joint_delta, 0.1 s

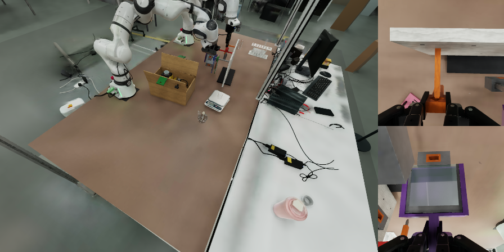R joints -89 -51 120 -89 90 117 88, 453 132 203, -8 63 -77, -99 -12 0, 15. L joints -37 7 10 -122 4 133 -37, 536 285 215, 11 1 -99, 14 -99 1, 27. Camera 847 -1159 868, -23 55 -81, 88 47 7

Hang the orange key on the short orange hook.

R475480508534499488511485 L504518501522498491511473
